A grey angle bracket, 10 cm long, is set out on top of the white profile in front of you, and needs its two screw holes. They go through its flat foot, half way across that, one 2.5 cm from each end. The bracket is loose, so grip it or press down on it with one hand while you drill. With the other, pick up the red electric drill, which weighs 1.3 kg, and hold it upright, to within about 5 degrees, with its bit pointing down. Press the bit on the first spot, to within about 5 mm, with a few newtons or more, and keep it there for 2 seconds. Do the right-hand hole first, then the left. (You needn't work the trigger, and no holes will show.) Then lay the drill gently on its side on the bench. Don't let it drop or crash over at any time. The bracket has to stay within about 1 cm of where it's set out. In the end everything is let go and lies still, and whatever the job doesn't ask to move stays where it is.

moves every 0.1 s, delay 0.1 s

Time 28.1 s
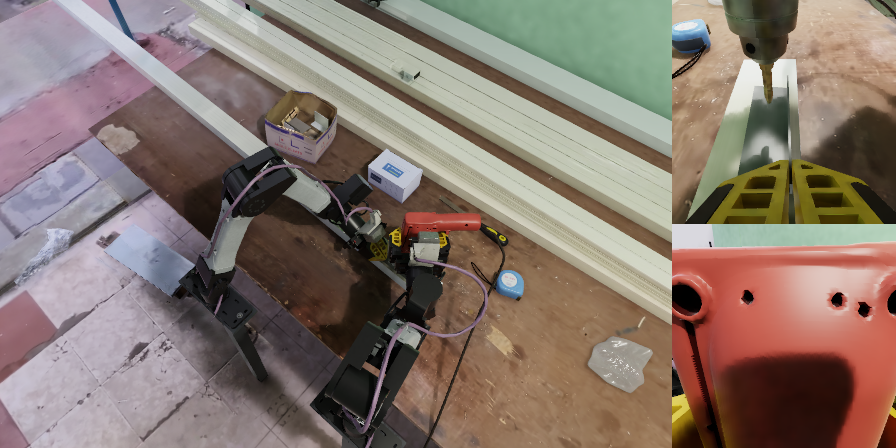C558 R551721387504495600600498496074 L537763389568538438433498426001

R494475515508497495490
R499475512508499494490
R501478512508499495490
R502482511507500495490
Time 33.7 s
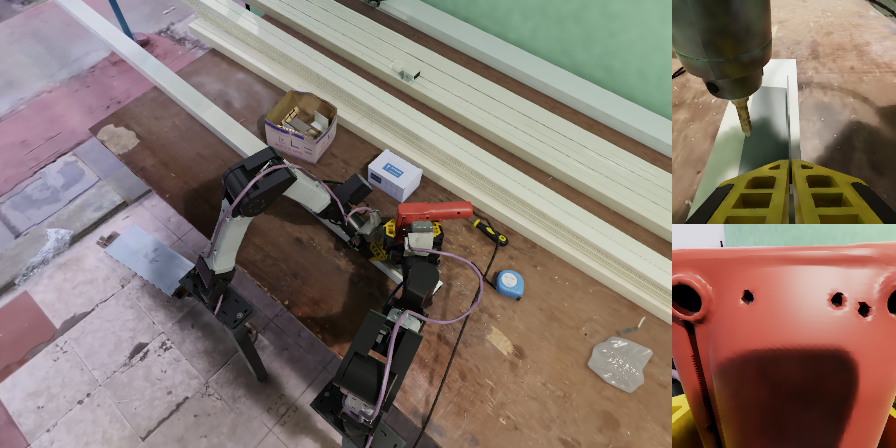C558 R548720393499494600600496501074 L537763389568538438433498426002

R498500494508500496490
R498505494506501497490
R499511495503501499490
R498516495500500501490
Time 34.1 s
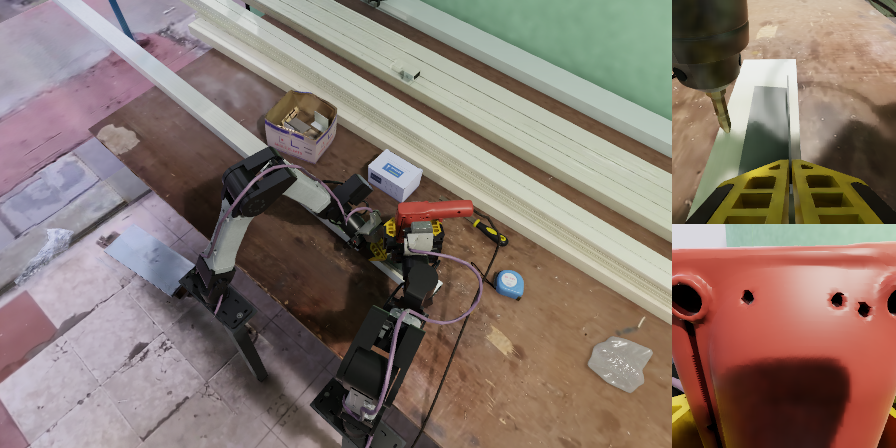C558 R548720393498491600600494501074 L537763389568538438433498426002

R499521496497500502490
R498525496495500503490
R498524496495500503490
R498527496493500504490
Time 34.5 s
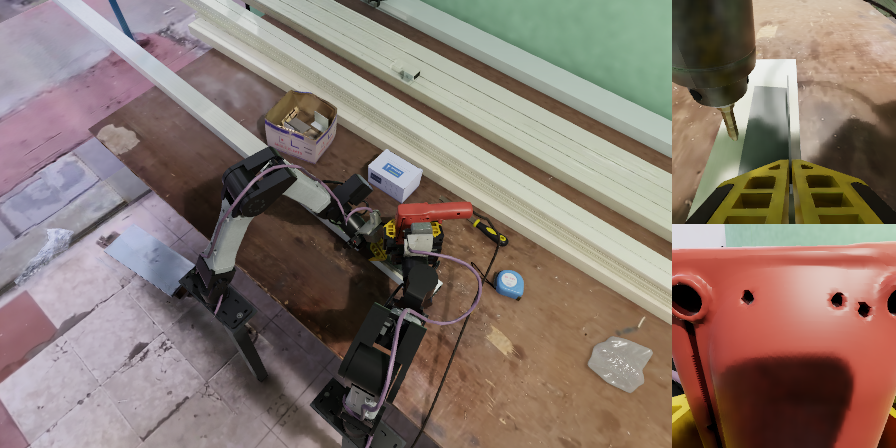C558 R548722393499493600600495501074 L537763389568538438433498426002

R498530496492500505490
R498531495492500505490
R498530495492500505490
R498528495493500504490
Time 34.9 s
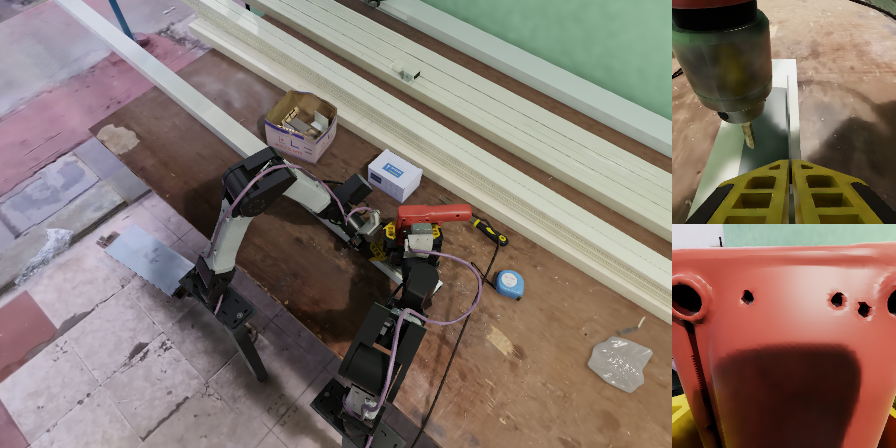C558 R548725393499498600600498501074 L537763389568538438433498426002

R498524495495500503490
R498520495497500502490
R498517495
R498516495
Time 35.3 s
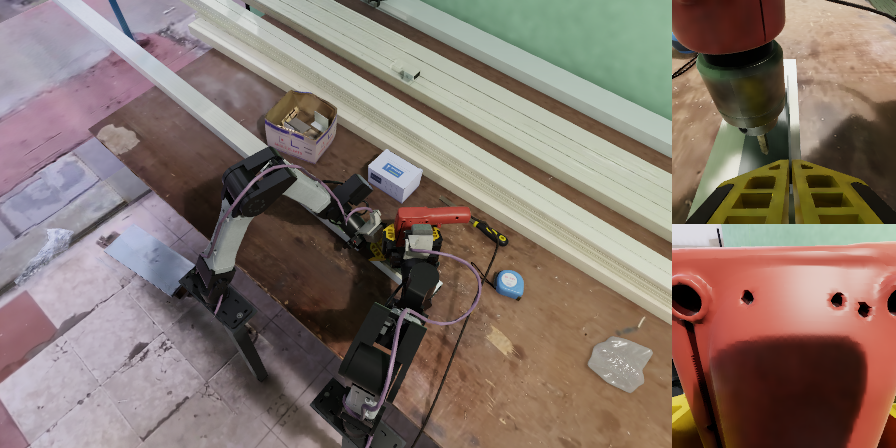C558 R548728393499501600600500501074 L537763389568538438433498426002

R499511495500501501490
R499507495501501500490
R498506495
R498506495
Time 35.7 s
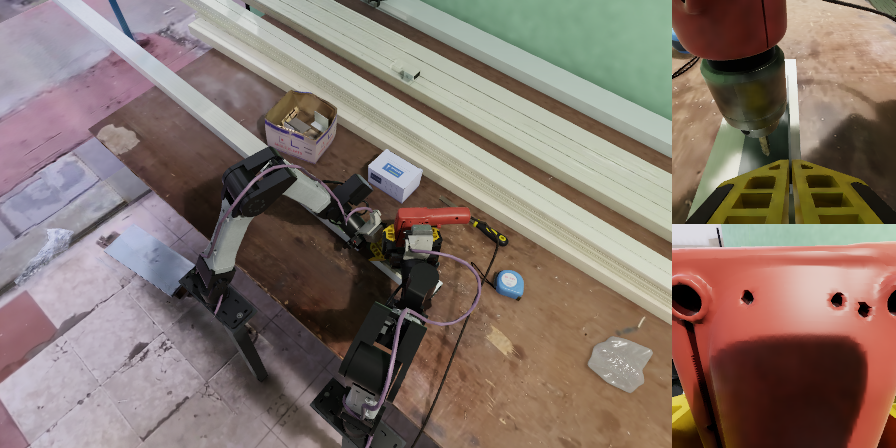C558 R548728393499501600600500501074 L537763389568538438433498426002

R498506495
R498506495
R498506495
R498506495
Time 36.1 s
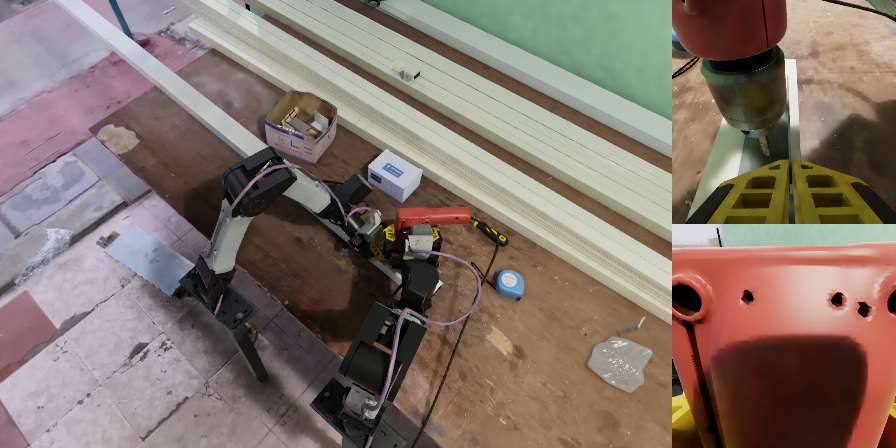C558 R548728393499501600600500501074 L537763389568538438433498426001

R498505496
R499505498
R499505499
R499505499
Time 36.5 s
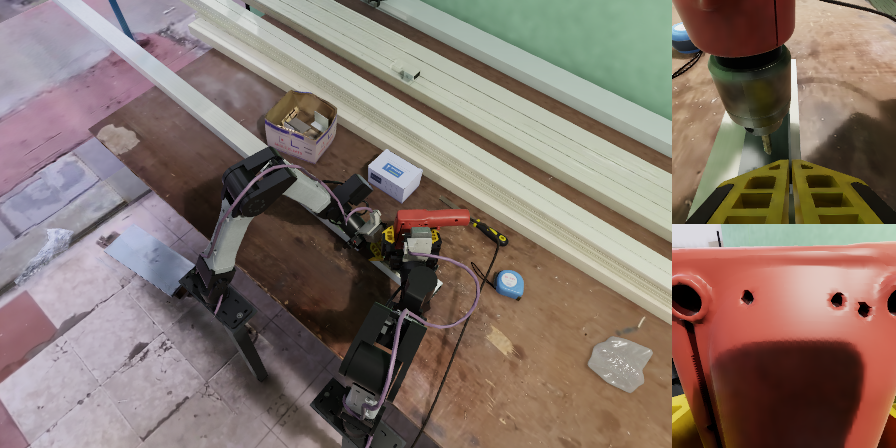C558 R548728392499499600600499501074 L537763389568538438433498426001

R500505500
R500505500
R500505500
R500505500
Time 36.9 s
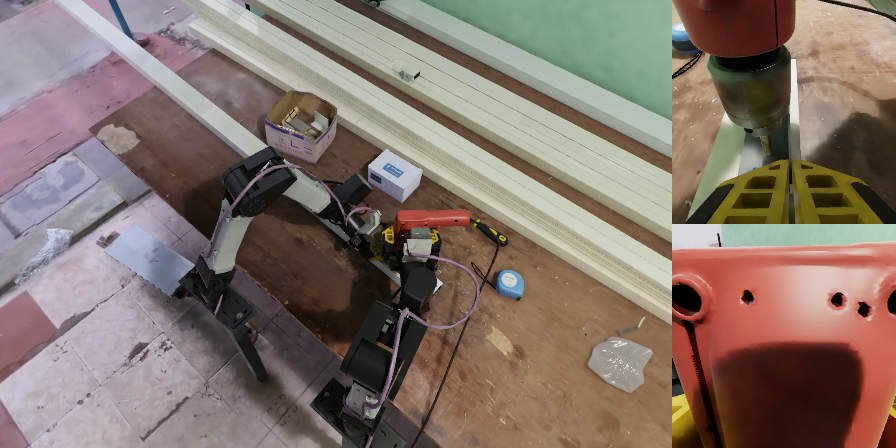C558 R548728392499498600600499501074 L537763389568538438433498426001

R500505500
R500505500
R500505500
R500505500
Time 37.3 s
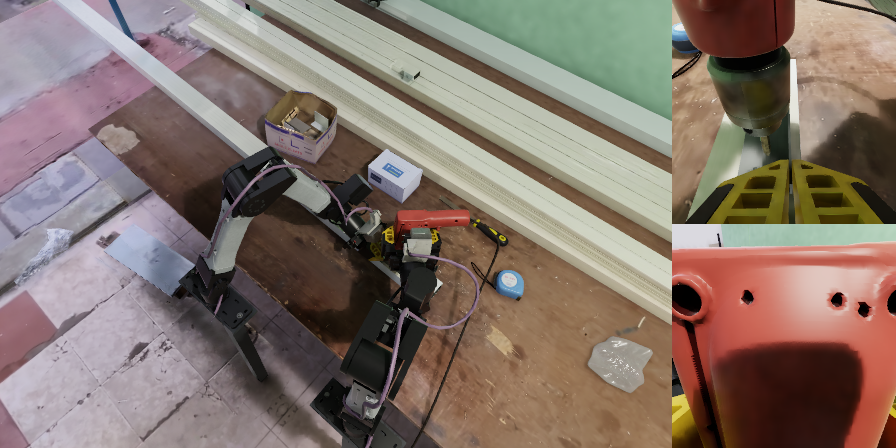C558 R548728392499498600600499501074 L537763389568538438433498426001

R500504500
R500504500
R500504500
R500504500
R500504500
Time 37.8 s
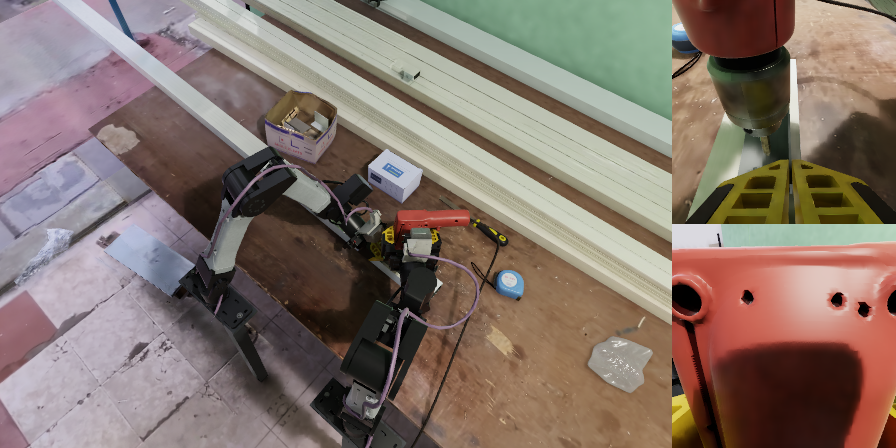C558 R548728392499498600600499501074 L537763389568538438433498426001

R500504500
R500504500
R500504500
R500504500
R500490500503500498490
R500477500508500496490
R500467499511500494490
R500458498515500492490
R499459498515500492490
R500459498515500492490
R500459498515500492490
R500459498515500492490
R500459498515500492490
R500459498515500492490
R501448496513501494490
R502437494512503495490
R508434490511506499490 L500499500500500500514
R512432489512508501490 L500498500500500500507
R519438487511512505490 L500497500500500499508
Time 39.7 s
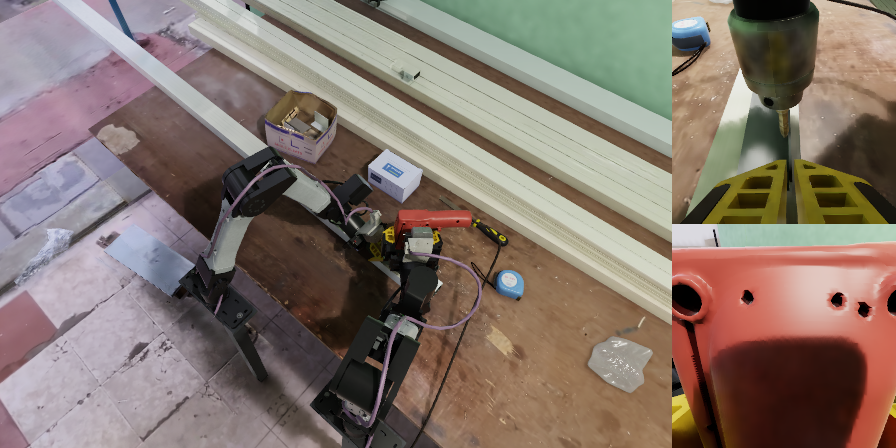C558 R548724390501501600600501498074 L536764390568540438434497425007

R524447485509515509490 L503491500501501496500
R525456482508516511490 L503491500501501496500
R525462480508517512490 L503490500501501496500
R524465479508517512490 L502489502501501496500
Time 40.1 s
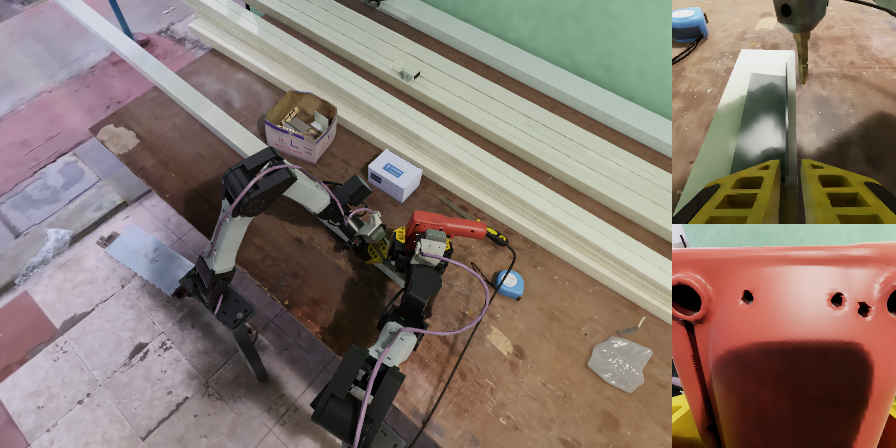C558 R555721383518507598597515481074 L536765389567540438434495425011

R522467479508517512490 L501488503501501496500
R522470478507517512490 L498484505501501496500
R522472478507516513490 L495480507501502496500
R522474478507516513490 L490474512501502495505
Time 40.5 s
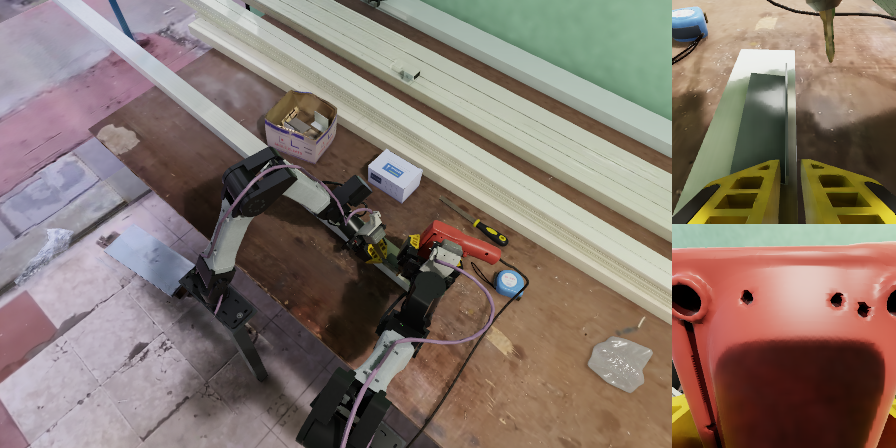C558 R561724376533518593588528463074 L535765389567541438434494425012

R523474479507517512490 L488468516502502494505
R523473481507517512490 L486460519503502492511
R523470482507517511490 L486454522504503490508
R524467483507517510490 L489449521504504488511
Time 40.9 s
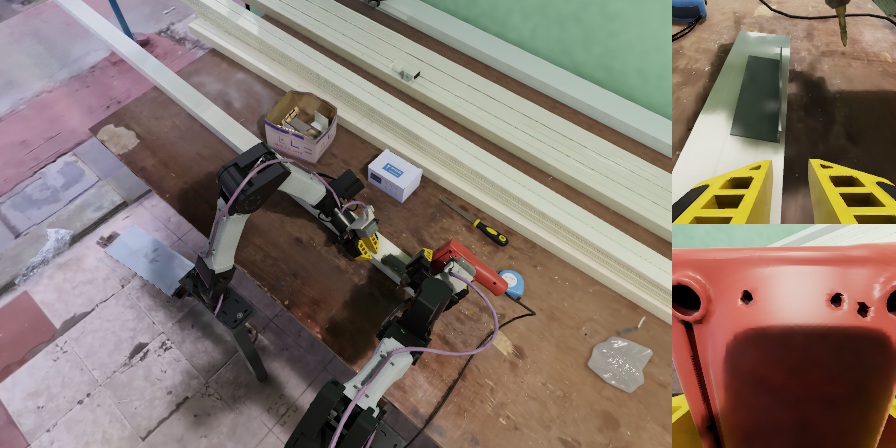C558 R567732367544534583573540445074 L528763394565544438436488424024

R526464484507517510490 L490449519504504487507
R527462484508517509490 L492455511503505487507
R527463484507517509490 L495459506502505487500
R525467484506517509490 L501463503502504487500
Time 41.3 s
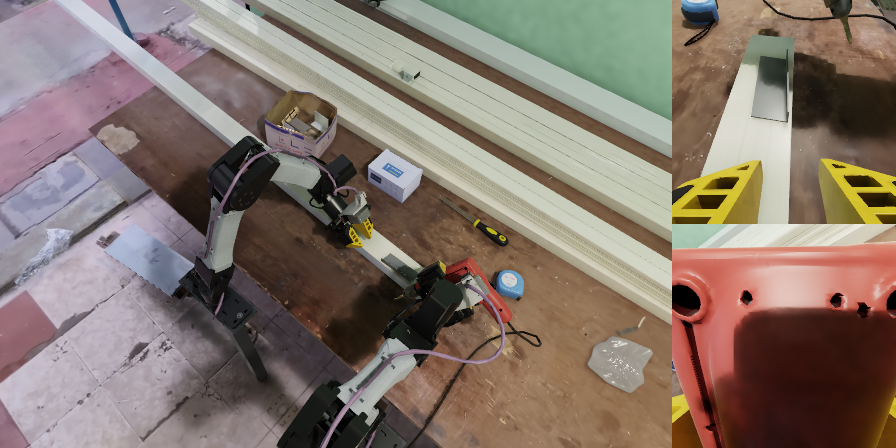C558 R572735359551548571554546430074 L524758399564546439436489424033

R523472484505517510490 L505465503502503486500
R522478484504517511490 L508465504502503485500
R521484485503517512490 L509465505503502485500
R521489484501517513490 L509465505503502484500
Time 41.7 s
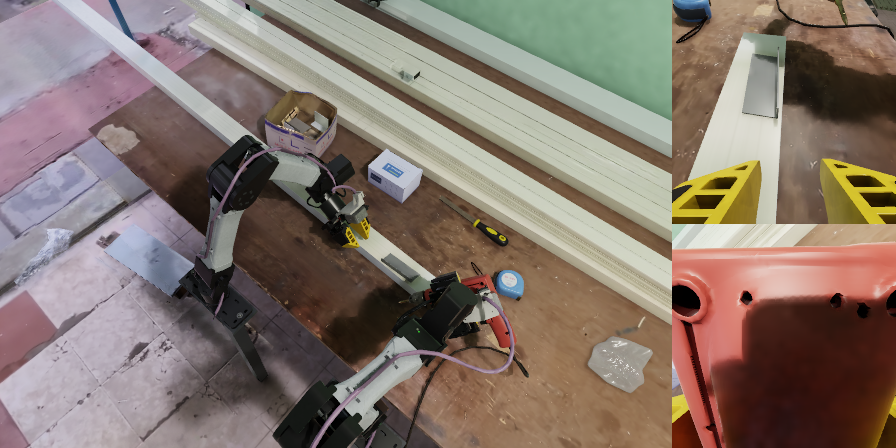C558 R577737351553560560534550420074 L522758398563546438435487425033

R520493484500517514490 L510465506503502484500
R518494483499517515490 L510468505502502485500
R517495482498518515490 L508477503501502489500
R516497481498518516490 L503489499499501494500
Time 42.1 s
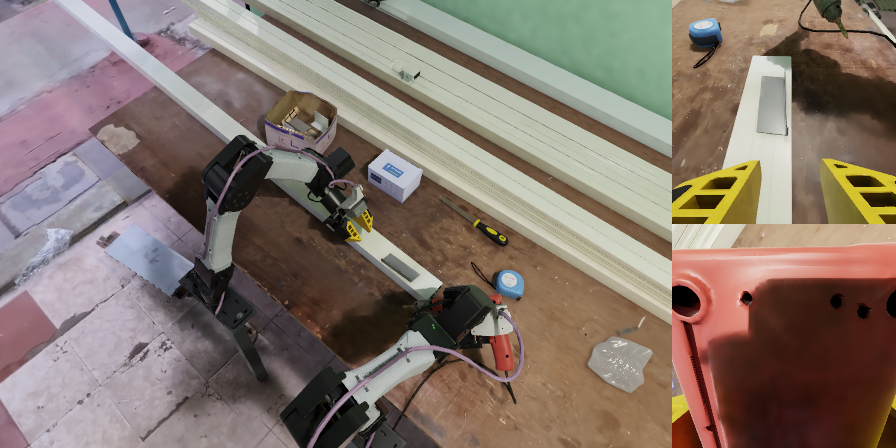C558 R580742345550572548513549414074 L524751400567542438433496425033

R515499480497518517490 L501498498
R515501479497518517490
R513502480497518517490 L499502499
R511504480497517517490 L498503499
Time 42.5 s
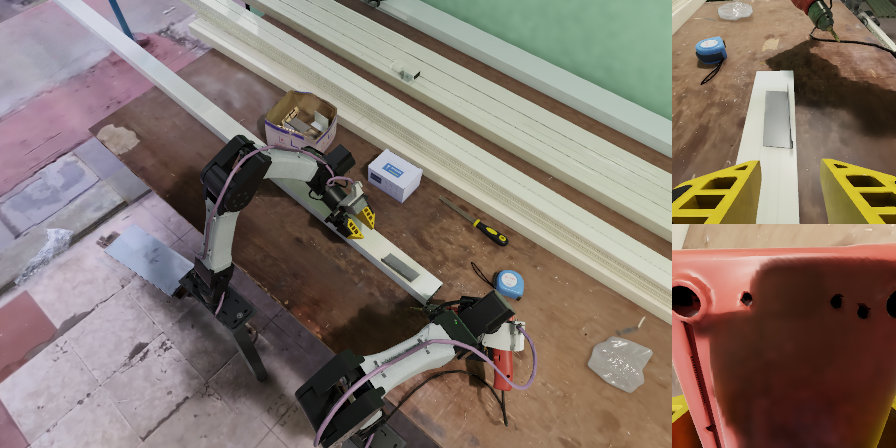C558 R585746337542584535487543411074 L525749400568538438433499426033

R510505479496517518490 L498503499
R508506478495518519490 L498503499
R506508477495518520490 L499503499
R502509475494518522490 L499502500
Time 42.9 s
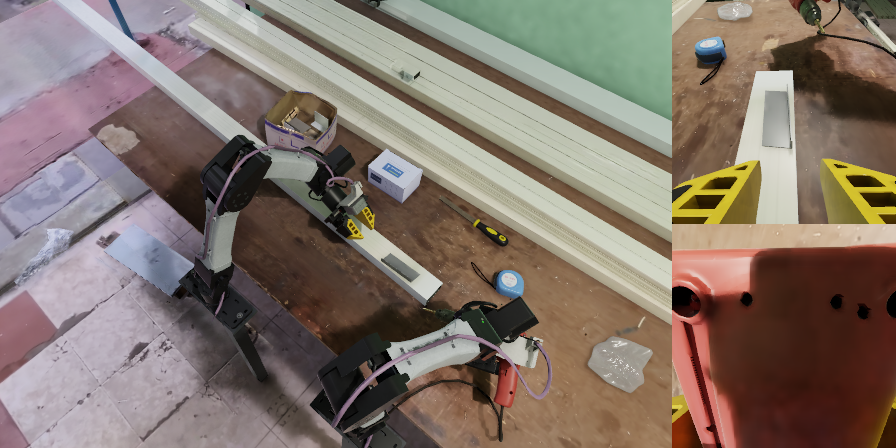C558 R590749332536590526470538413074 L525749400568538437433499426033

R498512473493518524490
R493515472493518525490
R489517473493517525490
R483520477493514523490
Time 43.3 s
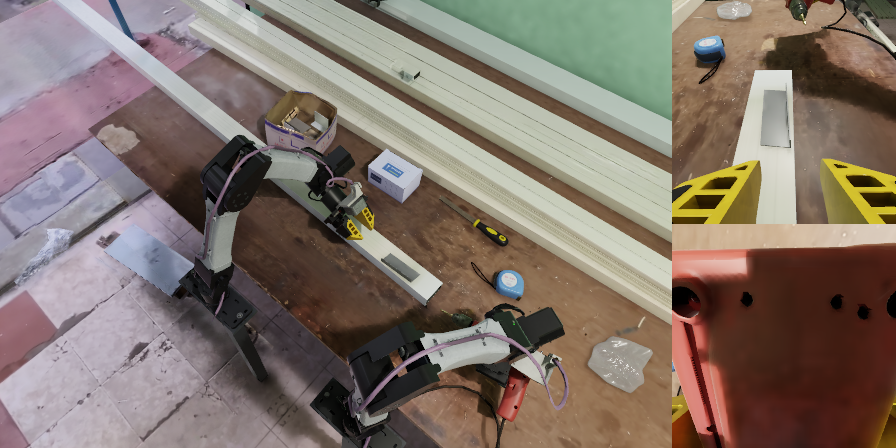C558 R597754325525595518450528418074 L525749400568538437433498426033

R479521482494511521490
R475518485494508518490
R474516488495506516490
R475514489496505514490
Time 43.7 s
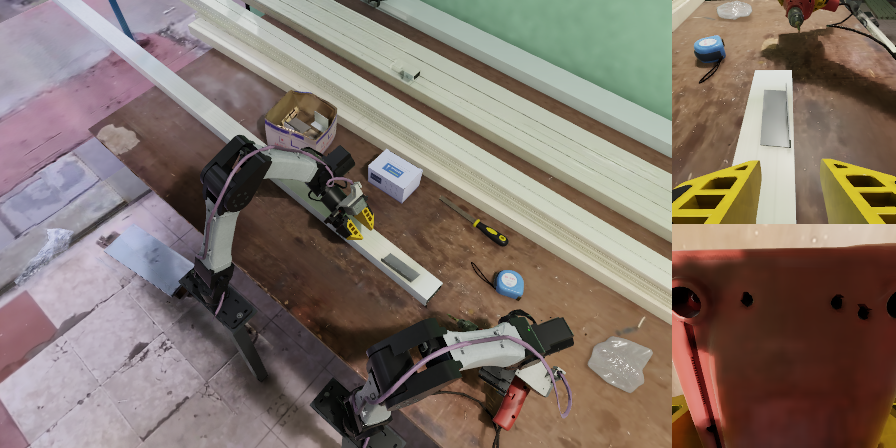C558 R598759323519597515443523421074 L525749400568538437433498426033

R475515489496505513490
R473517489495504514490
R471520489495504515490
R469522488495504516490
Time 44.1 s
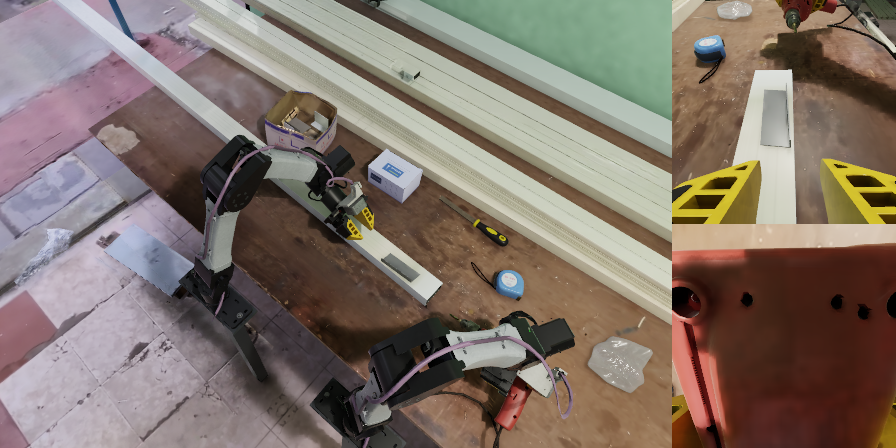C558 R600760323521597515443525422074 L525749400568538437433498426033

R468522488495504516490
R468519488495504516490
R468515488495504515490
R469513489495504515490
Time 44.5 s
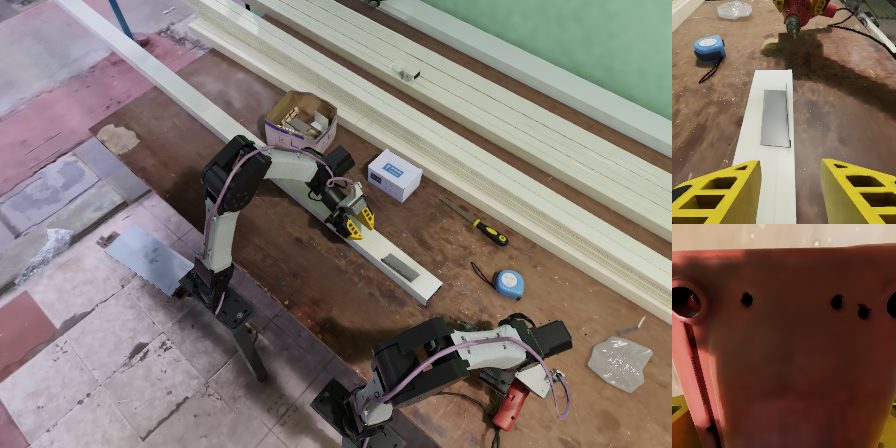C558 R600763323520597515443524422074 L525749400568538437433498426033

R469512489495504515490
R469511489495504515490
R469511488495503515490
R469511488495503515490
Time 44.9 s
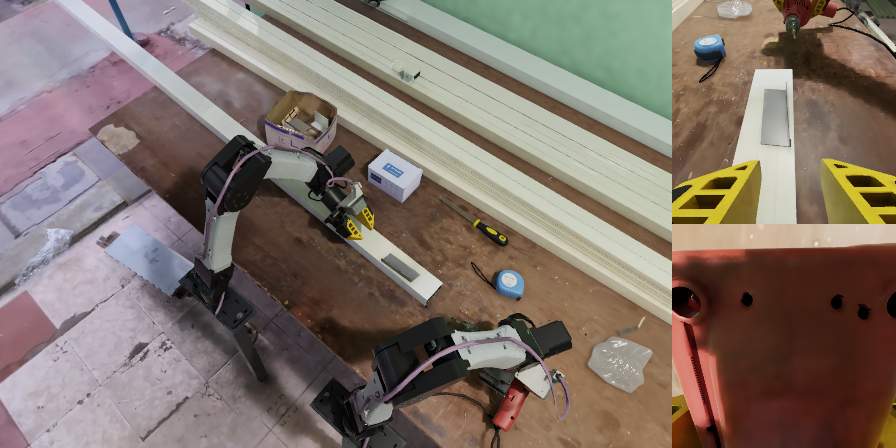C558 R600763323520597515441524423074 L525749400568539438433498426033

R470511489495502514490
R472509490495501513490
R477506492496501511490
R481503494497500509490
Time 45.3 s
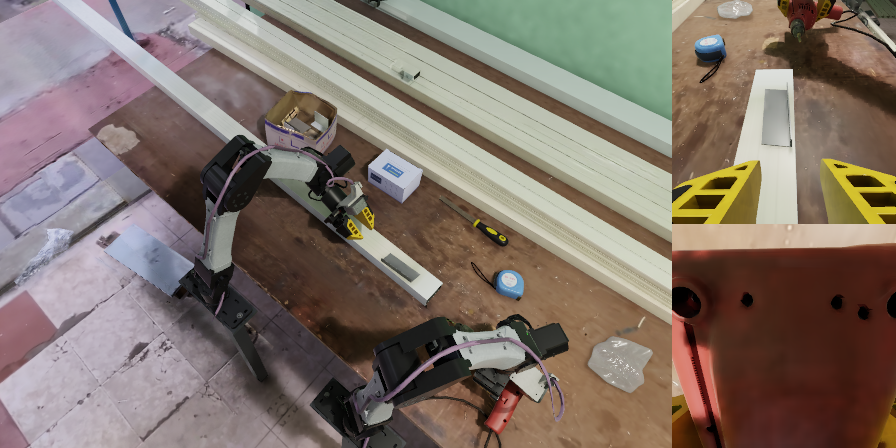C558 R596765321514598512439518423074 L525749400568539438433499426033

R486501495498500507490
R489501497499500505490
R492500498499500504490
R495500499
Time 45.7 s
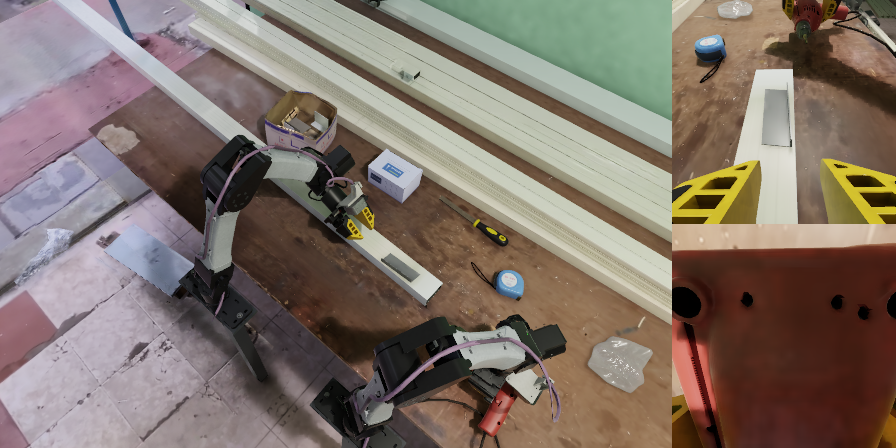C558 R593766320509599510438514423074 L525749400568539438433499426033

R498499499
hold
hold
R502499501
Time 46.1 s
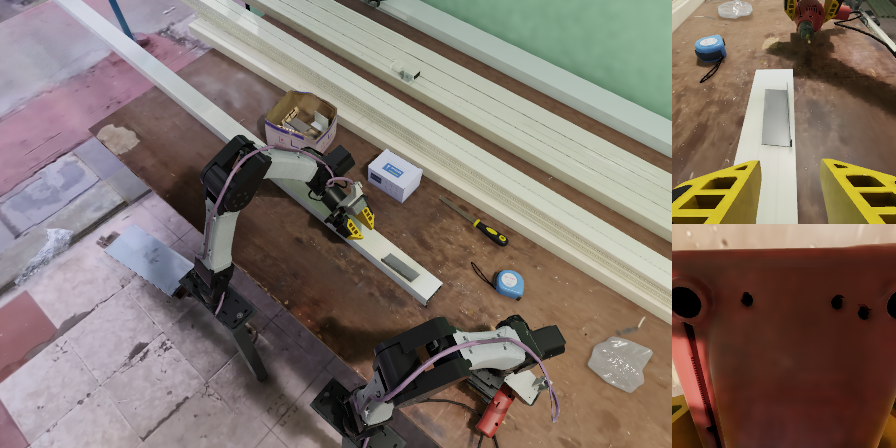C558 R592766320508599510438513423074 L525749400568539438433499426033

R502499501
R502502501
R502505501
R500510501
R500513500
R499514500
R497513500
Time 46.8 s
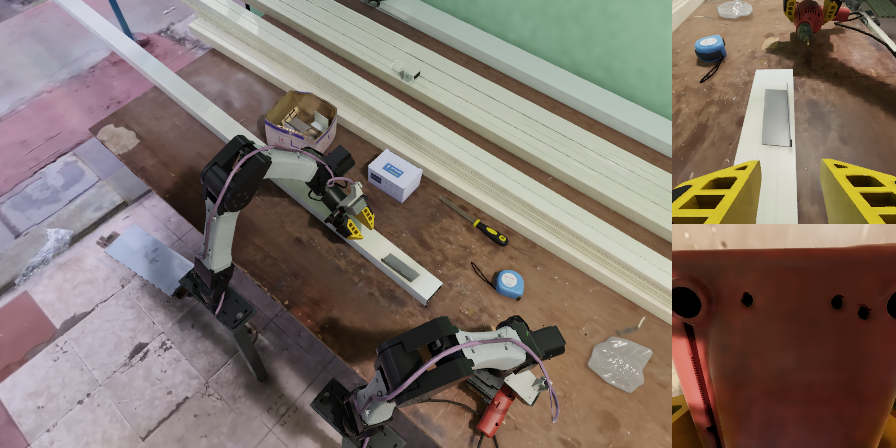C558 R592768320508599510438513423074 L525749400568539438433499426033

R496513500
R497513500
R497514500
R497514500
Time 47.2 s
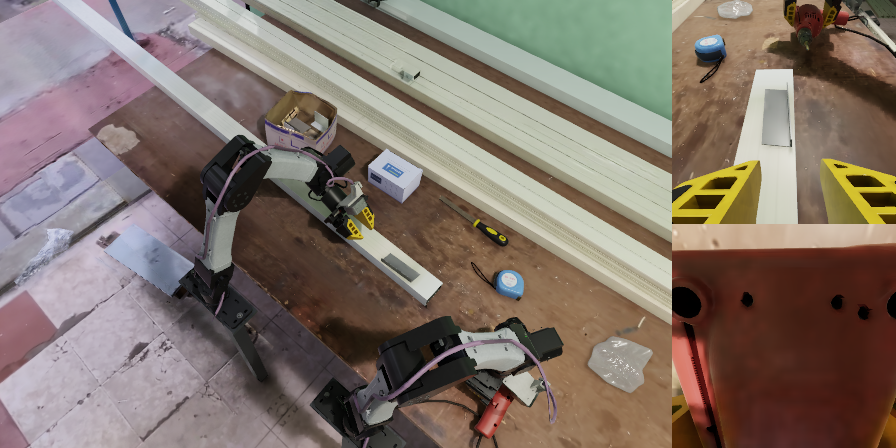C558 R592770320508599510438513423074 L525749400568539438433499426033

R497513500
R498510500
R498508500
R498507500
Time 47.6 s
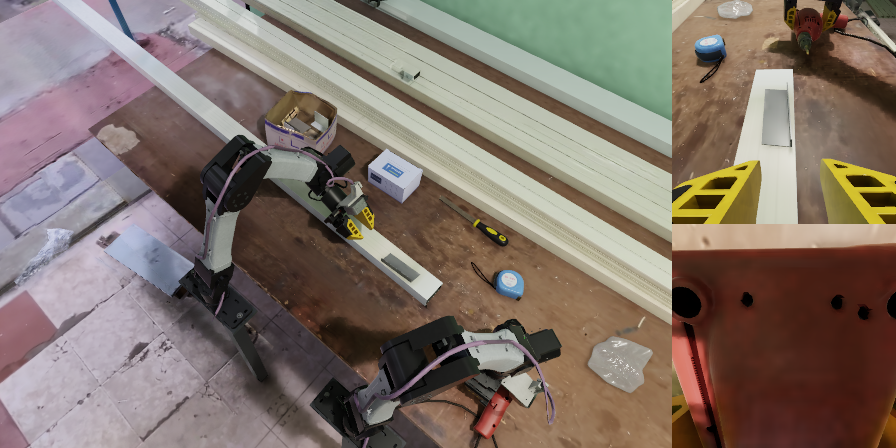C558 R592772320508599510438513423074 L525749400568539438433499426033

R498507500
R498507500
R498507500
R498506500
R497506500
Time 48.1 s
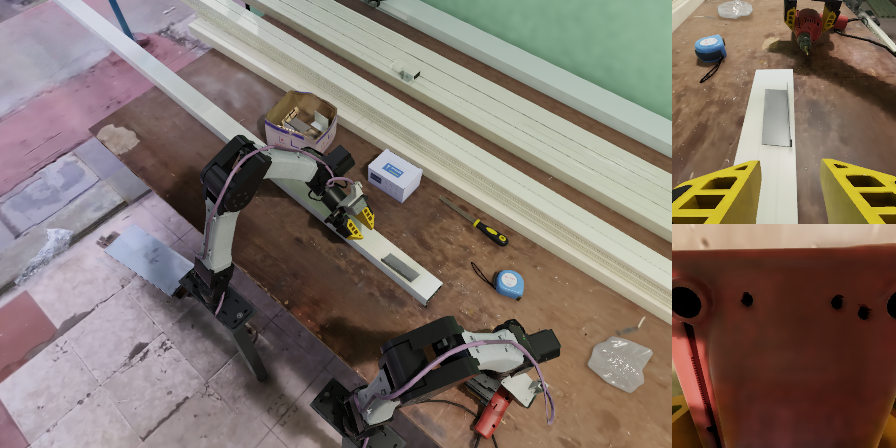C558 R592772320508599510437513423074 L525749400568539438433499426033

R497504500500499501514
R497503500500499501513
R498501499500499501521
R493500498499499503509
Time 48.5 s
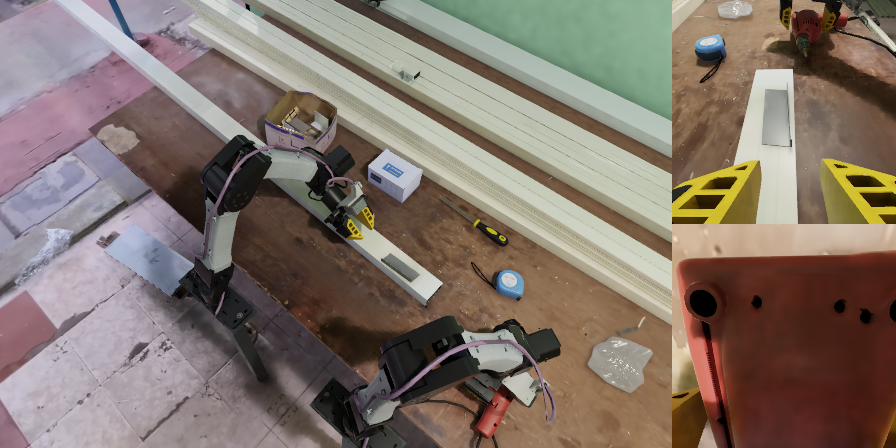C558 R594772321511599511437515424087 L525749400568539438433499426033

R490495496499499504505
R489490495498499504500
R488477493498499504500
R486466492498499505500
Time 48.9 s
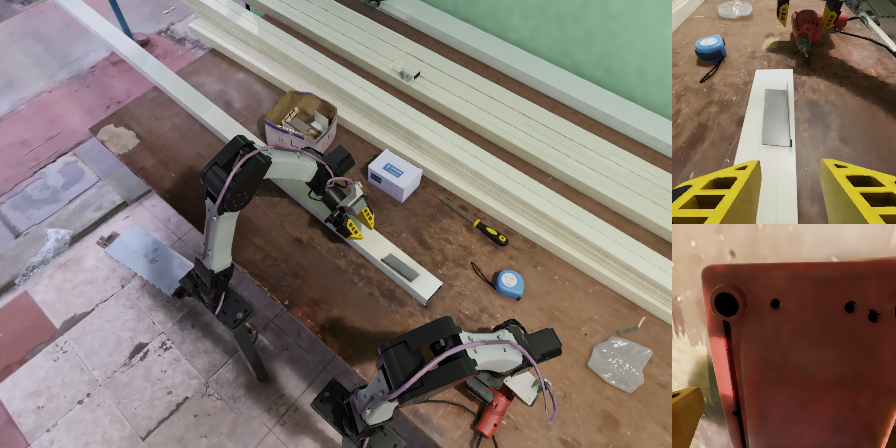C558 R595769321514598512438518424094 L525749400568539438433499426033

R483454490497499506500
R478448489497499508500
R474452488497499510500
R470458487496499512500
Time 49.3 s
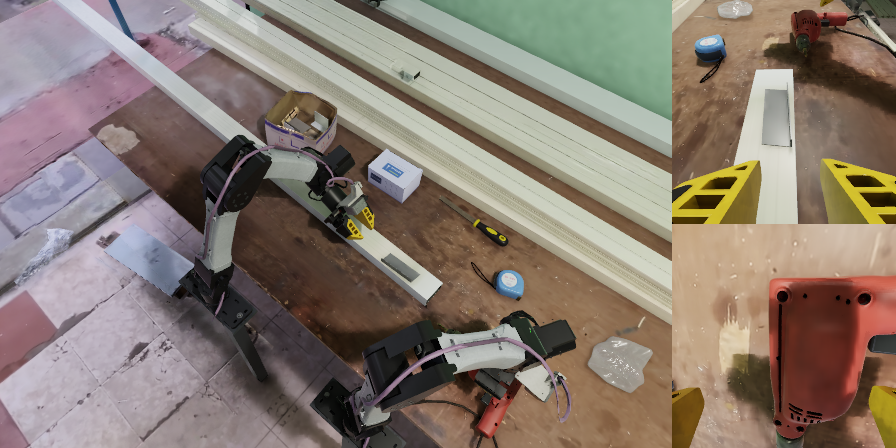C558 R597751320519597514439523424094 L525749400568539438433499426033

R469473489496499513500
R470483491496499513500
R473495492496499512500
R477500493497499511500
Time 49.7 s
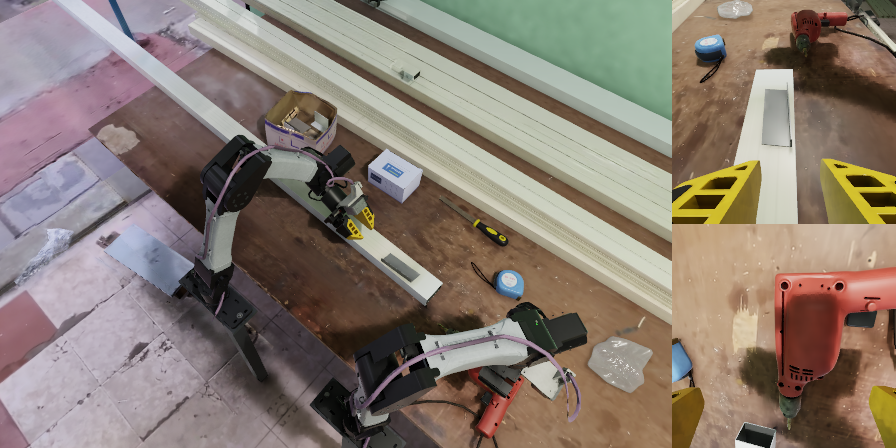C558 R594743319517598513438521424094 L525749400568539438433499426033

R481502494497499509500
R484501495497499508500
R485501496498499507500
R486501496498499507500
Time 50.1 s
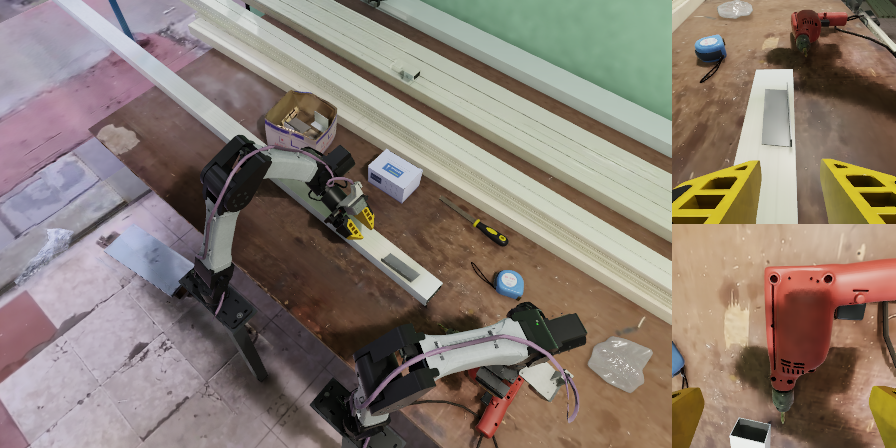C558 R592743318514598512438518424094 L525749400568539438433499426033

R487501497498499506500
R490501497498499505500
R493501498499499503500
R496501499
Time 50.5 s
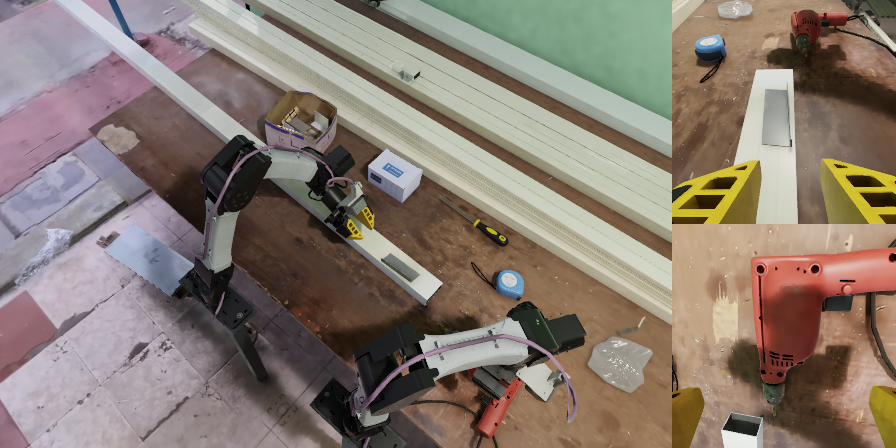C558 R590743317509599511438514423094 L525749400568539438433499426033

hold
hold
hold
hold
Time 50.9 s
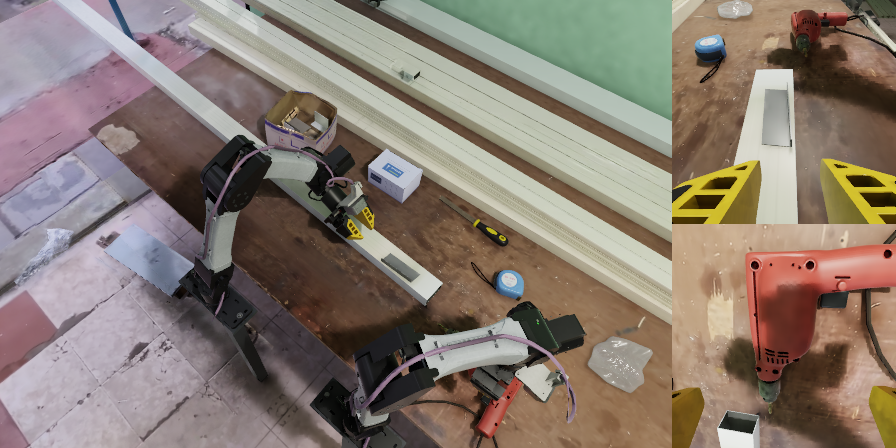C558 R589743317509599510438514423094 L525749400568539438433499426033

hold
hold
hold
hold
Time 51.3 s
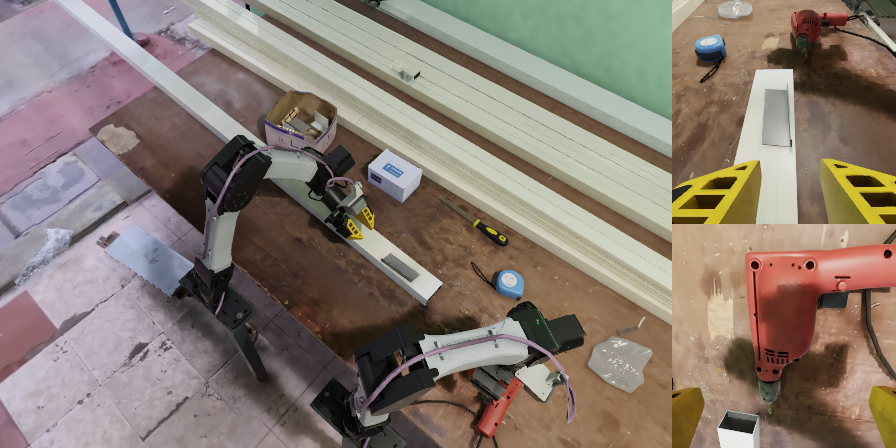C558 R589743317509599510438514423094 L525749400568539438433499426033

hold
hold
hold
hold
